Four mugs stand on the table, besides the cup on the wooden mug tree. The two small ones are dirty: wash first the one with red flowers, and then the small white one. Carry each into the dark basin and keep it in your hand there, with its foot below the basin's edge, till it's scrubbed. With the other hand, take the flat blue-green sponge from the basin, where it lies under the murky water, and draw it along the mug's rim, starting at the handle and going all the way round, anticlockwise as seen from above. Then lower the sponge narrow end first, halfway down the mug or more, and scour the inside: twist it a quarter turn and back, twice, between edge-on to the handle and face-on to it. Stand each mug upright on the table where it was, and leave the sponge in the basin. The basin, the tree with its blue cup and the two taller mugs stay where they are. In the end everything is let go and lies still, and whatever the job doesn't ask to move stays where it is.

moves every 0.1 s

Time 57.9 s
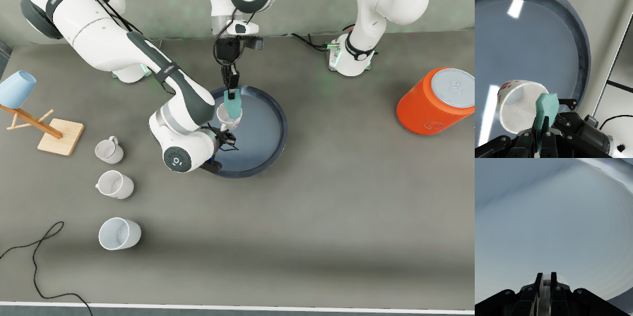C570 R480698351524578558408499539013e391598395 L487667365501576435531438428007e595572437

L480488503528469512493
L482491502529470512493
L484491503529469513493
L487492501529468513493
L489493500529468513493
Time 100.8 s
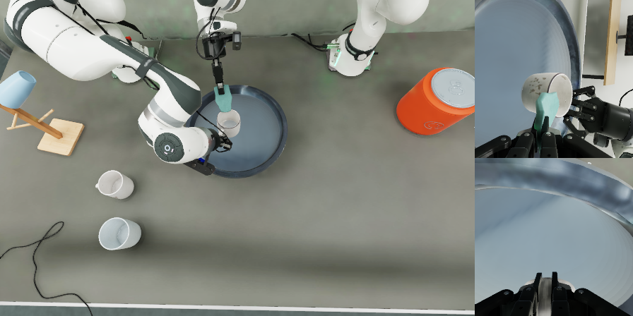C570 R477697344524586545411500546015e375599388 L478678377511555417507416446007e577584428

R503500501 L470502491
R504500501 L472502485
R504499501 L476502479
R504499501 L483502475
R504499501 L488500472
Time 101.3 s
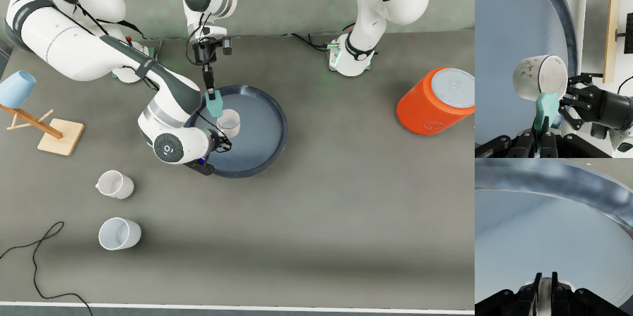C570 R477697344524586545411500546016e375599388 L469677371512554417507416446007e571589425

R504499501 L495496472
R504499501 L500492472
R504499501 L506493475
R503500501 L512494477
L518496483
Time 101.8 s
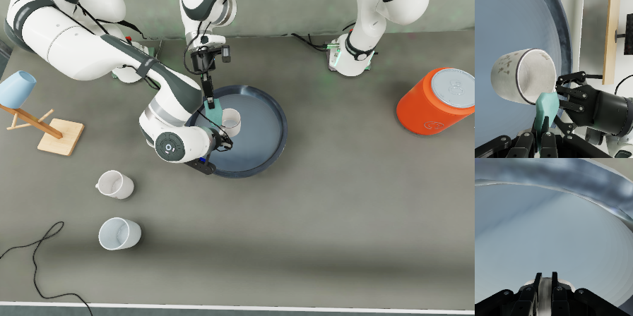C570 R478697345524586545411500545015e375599388 L470677361513555417507416446007e572590423

L523498488
R500500498 L528497494
R499500497 L533497499
R498501497 L536496502
R498501497 L538496503
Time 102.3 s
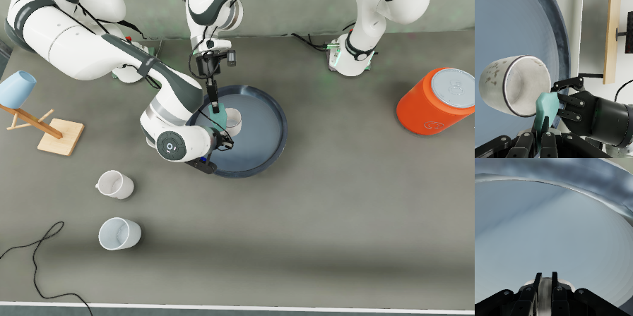C570 R479696345524586545411501545015e375599388 L474677358511555417506417445007e575587422

R498501497 L536496505
R498501497 L530496507
R498501497 L527496509
R498501497 L525496510
R498501497 L524496511501498502493
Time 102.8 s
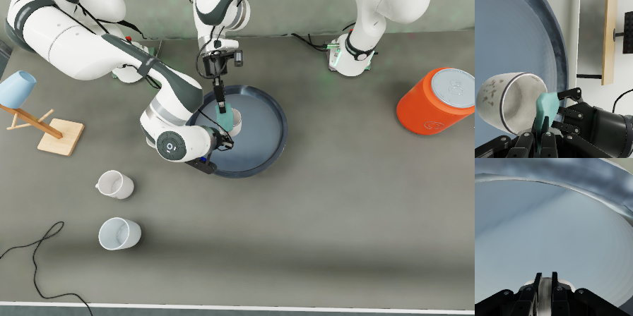C570 R479696345524586545411501545015e375599388 L480677358512554417504416446007e579584423

R498501497 L523496510502498502493
R498501497 L523496511502498502493
R498501498 L523495511502497502493
R499501499 L521496511502497502493
L518496511502497502493
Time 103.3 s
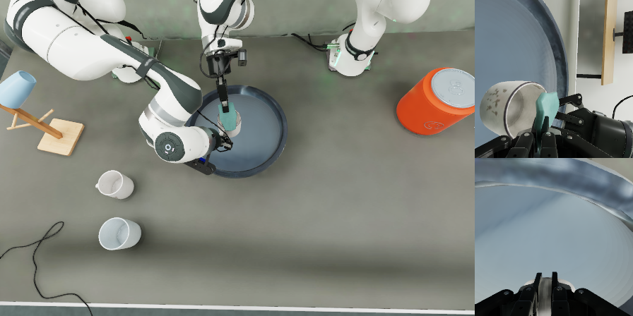C570 R478696344524586545411501546015e375599388 L482677358511554416504416446007e581583424

L516496510502497502493
L515496510502497502493
L500500500500500500493
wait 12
L500497500501499501493
L499495500503497502493
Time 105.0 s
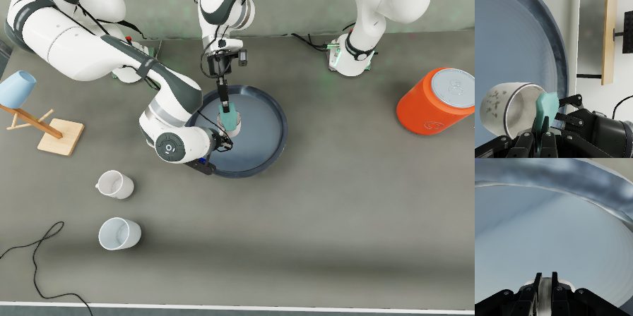C570 R478697344524586545411501545015e375599388 L482677358511554417504416446007e581582424

L497489500509492506493
L496482500514486511493
L494478502521481515493
L493475502524478517493
L494476504526477518493
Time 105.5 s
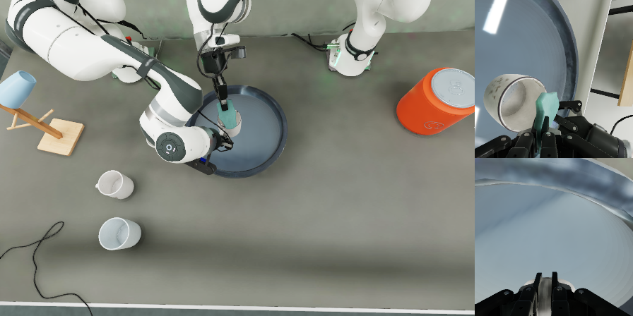C570 R478697344524586545411501545015e375599388 L481671357516570431528429435007e583582422

L494479506527477519493
L495482508527477519493
L496485509527477519493
L497487509527477519493
L497489508527476520493
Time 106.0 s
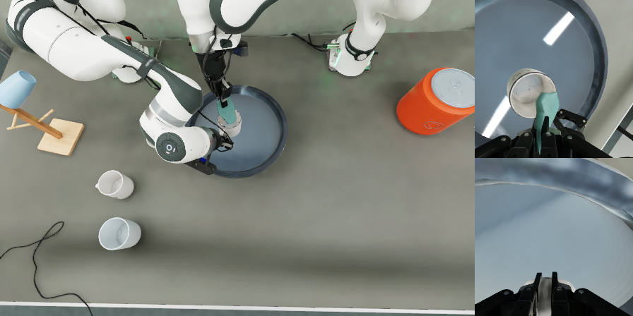C570 R478697344524586545411501545015e375599388 L481666358514591462561462430007e587582417

L498491505527476520493
L499493503526475520493
L499501502522479516493
L498507503518483513493
L497518506512489509493
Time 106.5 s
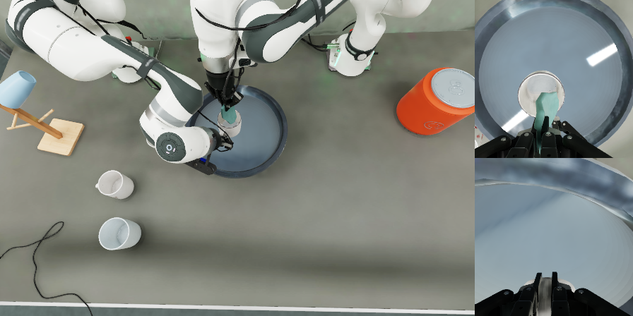C570 R478697344524586545411501545015e375599388 L483666354500599490581494442007e592582412

L496526509508493506493
L498531510505495503493
L501532510504496502493
L504528506503497502493
L507525501502497501493
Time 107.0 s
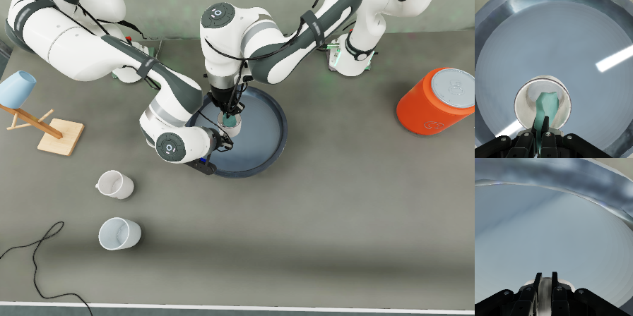C570 R478697344524586545411501545015e375599388 L483677354498600495583499444007e593584408

L508516499501497501493e506500496
L506509500
L508503501500483502493
L511501501500469502493
L512500505500448502493
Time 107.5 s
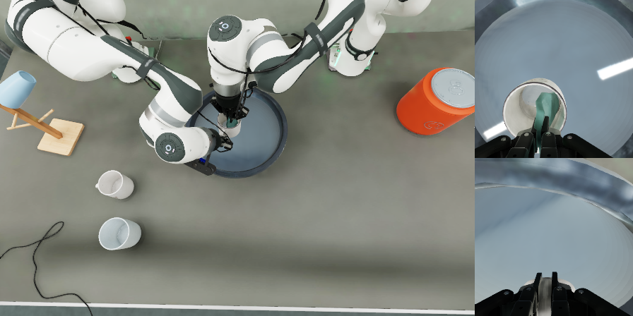C570 R478697344524586545411501545015e375599388 L486682353497600497592502460007e594584407

L514498509501433503493
L513495512501426503493
L512492513500442502493
L513490516501440501493
L511490517501436502493
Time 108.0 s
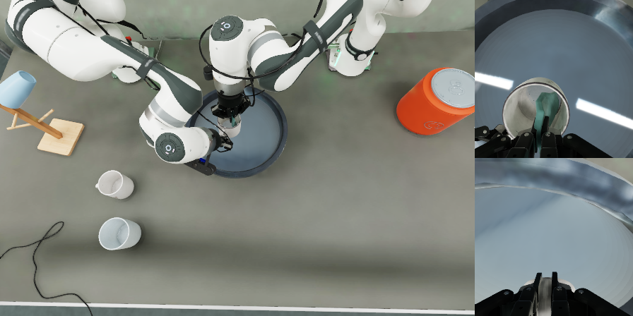C570 R478697344524586545411501545015e375599388 L487683354497600496593504537007e593583410

L510490515501448502493
L507491517501443503493
L505491517502445503493
L504492517502443503493
L503491515501457503493
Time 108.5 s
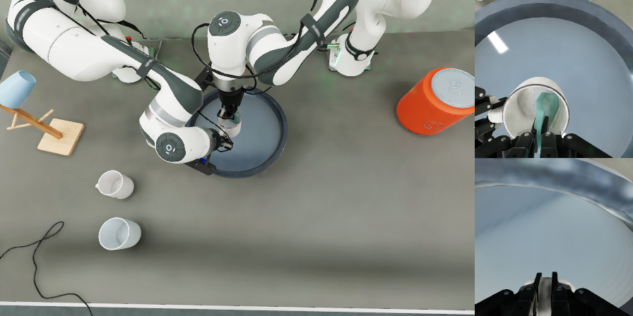C570 R478697344524586545411501545015e375599388 L487683357498600495549505587007e592582413

L504491513501469502493
L506490510500497501493
L508490506500519500493
L510490502499543499493
L510490502499539499493
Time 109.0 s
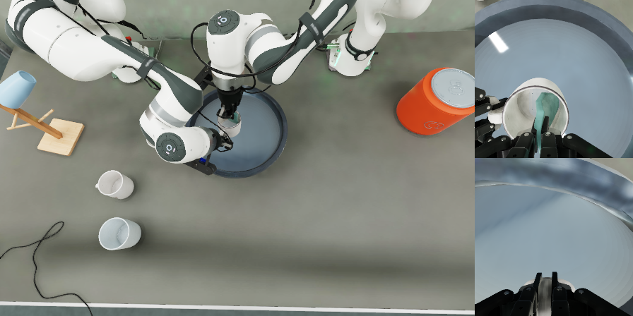C570 R478697344523586545411501545015e375599388 L487683357498600495558505581007e591581414

L510491500499548498493
L509491502499536499493
L507492500498549498493
L506493498498557497493
L505494497497550498493
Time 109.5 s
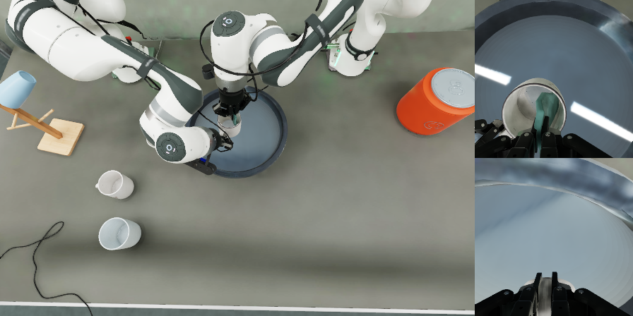C570 R478697344523586545411500545015e375599388 L488681356496600496594505533007e593581412

L503495495497556497493
L501498494497562496493
L500499494497551496493
L499500494498546496493
L498500495498544496493
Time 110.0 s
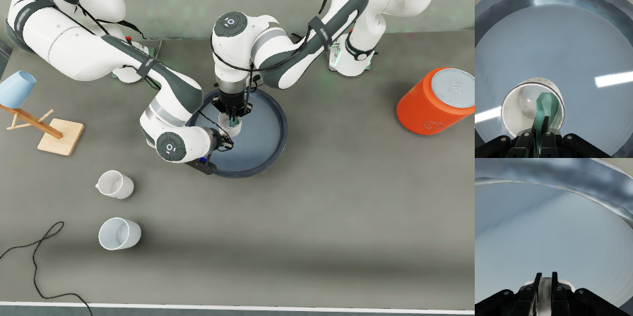C570 R478697344524586545411501545015e375599388 L487681354495600495596503473007e595582410

L498499496499536496493
L499498497499526497493
L501498497500515497493
L502498498500508498493
L502497499500504498493
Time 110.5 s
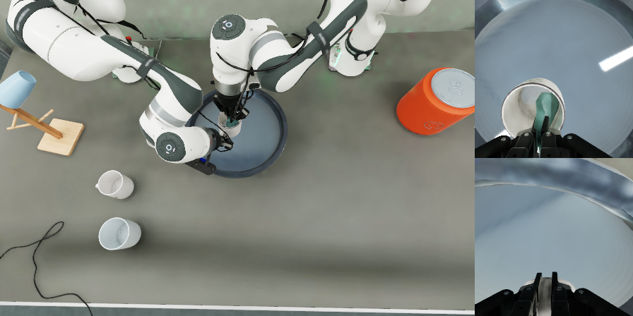C570 R478697344524586545411500546015e375599388 L486681353495600495582501443007e595584407

L502497499500502498493
L503497499
L503497499
L503497499
L503497499
L503497499
L502497499
L503498499
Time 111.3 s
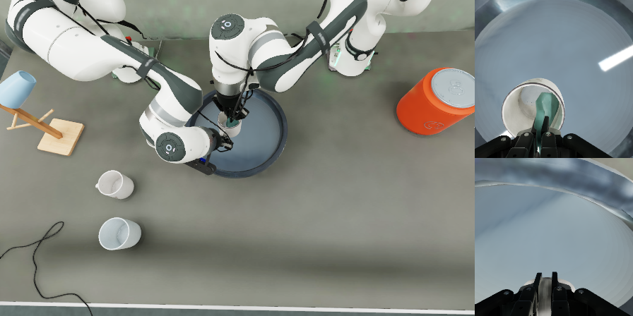C570 R478697344524586545411500546015e375599388 L486681353496600496581501442007e595584407

L503499499
L502500499
L502500499
L502500499
L502500499
L502500499
L502500499
L502500499
L502500500
L502500500
L502500500
L502500500
L502500500
L502500500
L504500501500482500493
L507500503501465501493
L509500506501442502493
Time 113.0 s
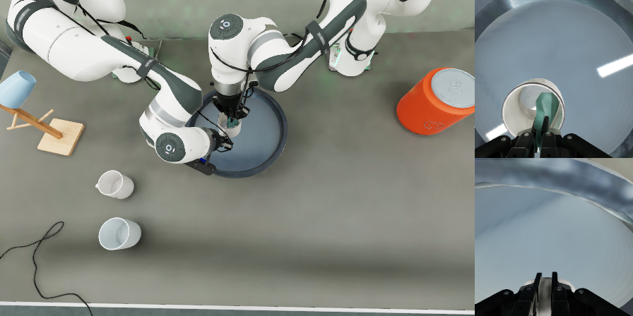C570 R478697344524586545411501545015e375599388 L486681353497600496587501451007e595584407

L511500509502429503493
R501498502 L511498512502423504493
R502498502 L510496513501440504493
R501498501 L510494514501437504493
R501498501 L508494515501434505493
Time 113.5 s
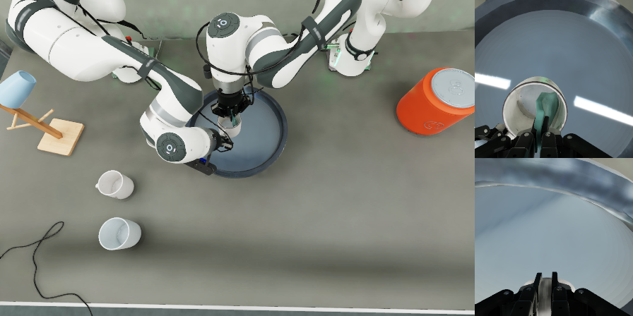C570 R478697344523586545411501545015e375600388 L487682355499600495594502535007e592583411

R500498500 L507494514501445505493
R499498499 L505496516501440506493
R499498499 L504496516502443506493
R499498498 L502496516502442506493
R499497498 L501496514502455506493
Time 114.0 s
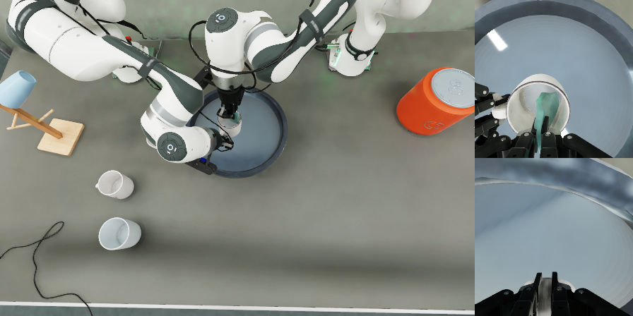C570 R478697344523586545411501545015e376600388 L487682357500600494550505586007e591581414

R499498498 L501496514502467505493
R499498498 L504497511502495503493
R499498498 L505497509502518502493
R499498498 L507496505501542501493
R500498499 L507496505501538501493
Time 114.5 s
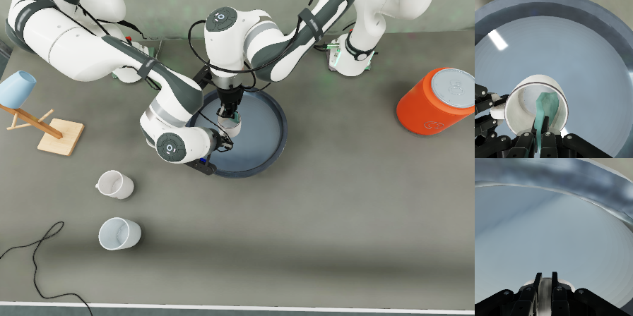C570 R478697344523586545411501545015e375600388 L487682357500600494559505581007e591581414

R500498499 L508496501501546501493
R501498500 L507497502501535501493
R501498500 L506498500500548500493
R500498500 L505499498499555499493
L505500497499548499493
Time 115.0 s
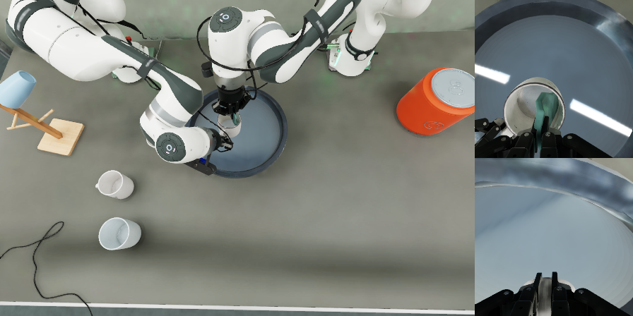C570 R478697344523586545411501545015e375599388 L488680356498600495595504532007e593581413

L503502494499555499493
L500504493498560498493
L500505494499550498493
L498506495500545498493
L497506496500543498493
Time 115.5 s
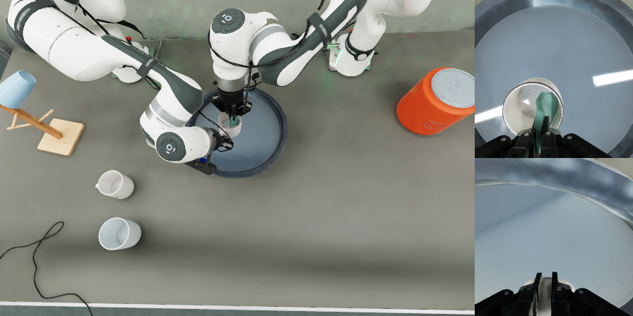C570 R478697344524586545411501545015e375599388 L487679354497600494594501466007e594582410

L497505496500535498493
L498504496500525499493
L499501498500514499493
L499499500500507500493
R501500502 L495489504500503500493
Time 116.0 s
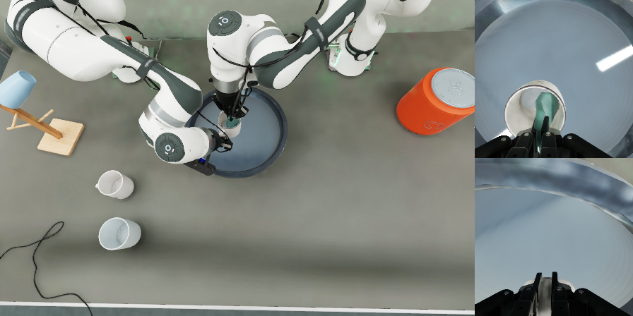C570 R478697344524586545411501545015e375599388 L486680354497600495582499442007e594583408

R501500502 L491479509
L491466510
L492455510
R502500499 L495444510
R503500498 L498436512
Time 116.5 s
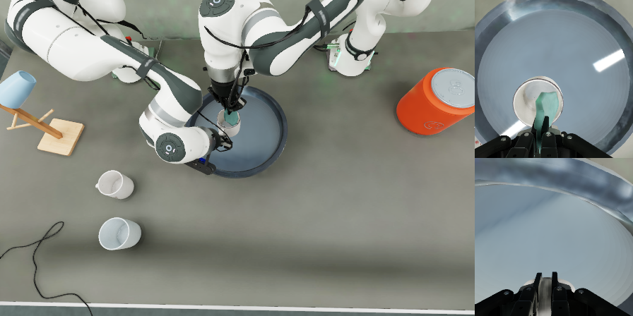C570 R477697345523586546410500545015e375599388 L485668354500600494581497442007e594582410

R503500498 L501429518
R503500498 L503426523502500503493e513483522
R503500498 L502441523503500504493e512486517
R503500498 L500457520503500504493
R503500498 L497479517504500505493
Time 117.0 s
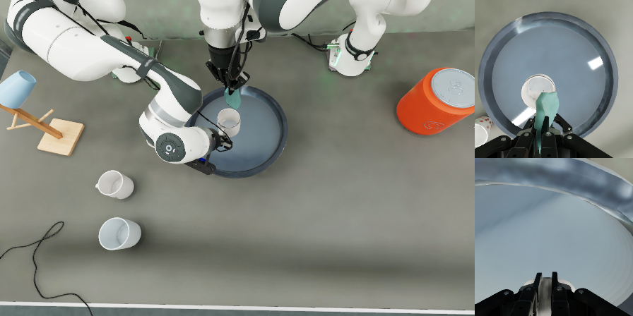C570 R477697345523586546410500545015e375599388 L488646357501600491581494442007e597579415

R503500498 L494492515504500504493
R503500498 L493498514504500504493
R503500498 L493499514504500504493
R502500499 L492498513504500504493
L492498513504500505493
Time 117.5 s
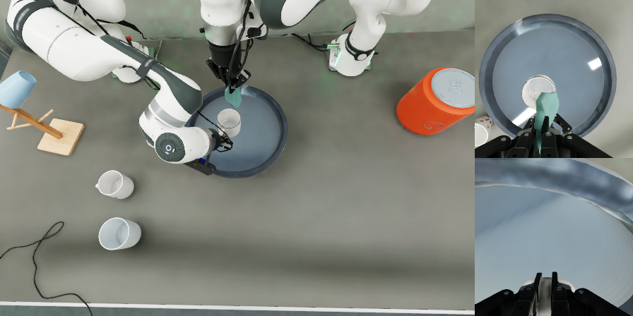C570 R478697344523586545411501545015e375599388 L488645357501600492581494442007e597578415

L492498513504500505493
L492498513504500505493
L492498513504500505493
L491498513504500505493
L492498511503500504493
L493498510502500504493
L493498509502500504493
L493498509502500504493
L493498509502500504493
L493498509502500504493
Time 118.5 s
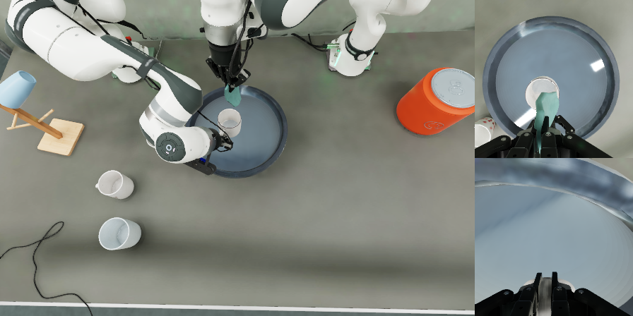C570 R478697344524586545411501545015e375599388 L488645358500600494581497442007e597578415

L493498509502500504493
L495499507501500503493
L499499504
L502500502
L502500502
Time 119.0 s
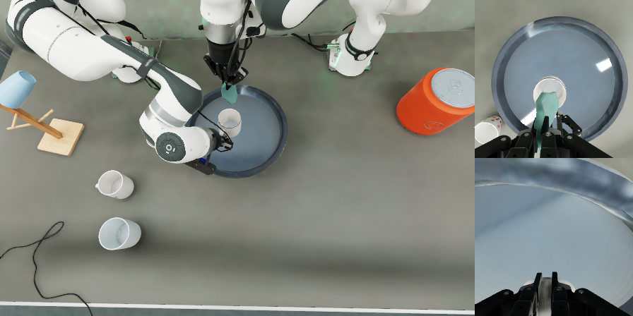C570 R478697344524586545411501545015e375599388 L486644360497600496581500442007e597578415

L502500501
L502501502
L502501501
L502501501
R499496500 L502500501
R497493499 L502500501
R489480498500505500490 L502500501
R480467497501509500490 L502500501
R465460493501518500490 L502500501
R452459493501525500490 L502500501
R443468492500531501490 L502500501
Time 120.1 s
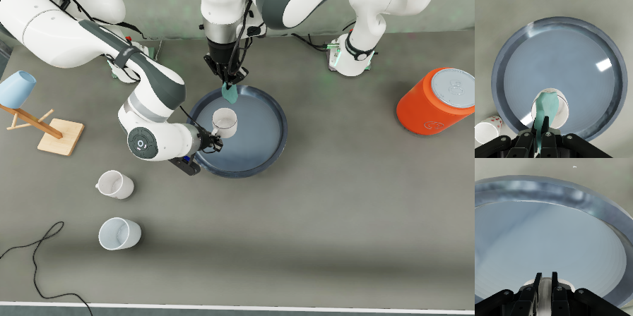C570 R473687340531585542418501558015e370593392 L486644360497600495581500442007e597578416

R438479492500535502490
R438490493500538503490
R440496493500539503490 Le502502494
R443500494499540503490 Le502503493
R445501495499541503490e509465567
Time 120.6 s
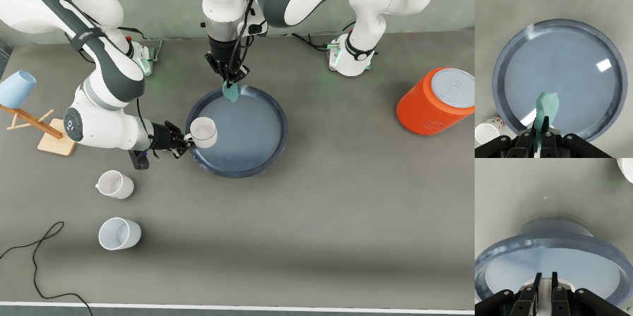C570 R451680332550584522460500592015e361576412 L487644361496600496581500442007e598577416

R447502496499541503490 L499504496
R448502497499541504490 L498507495499500498493
R448503498499541505490 L498517492498501495493
R448503499499541504490 L497526488497501492493
R449504501500541504490 L496539484495502489493
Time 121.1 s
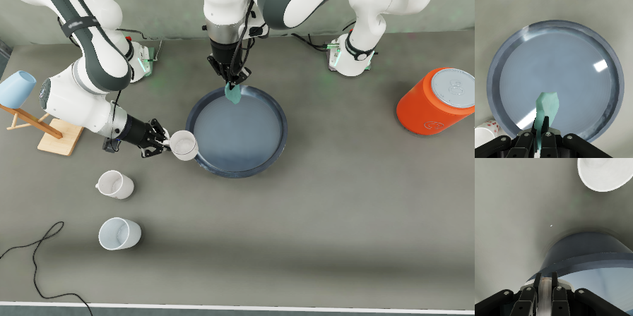C570 R433682329553584494513499599015e366568431 L489647360500600494580496440007e598578415

R450504503500541503490 L494550482495503486493
R451505506500541503490 L491557480494503485493
R452505508500541503490 L488560479494502485493
R452506511500541503490 L486559478493502485493
R455507513500541502490 L486558477492502486493
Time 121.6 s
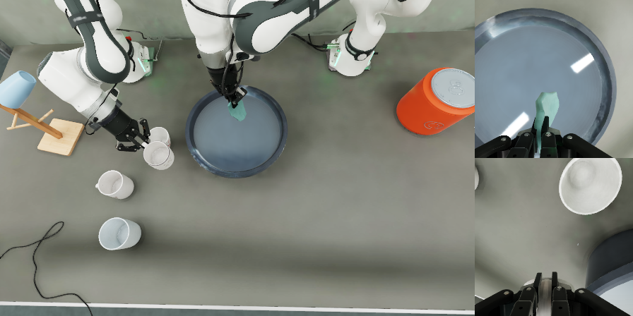C570 R414686329541586468563499577015e373566445 L490665355516598486573478436007e590585409

R456509517499540502490 L487558477491502486493
R455511520499539501490 L489558477490502487493
R454513524499537501490 L491557478489503487493
R453515526500534501490 L492557479489503488493
R454517527500529501490e501500509 L492555481489503489493
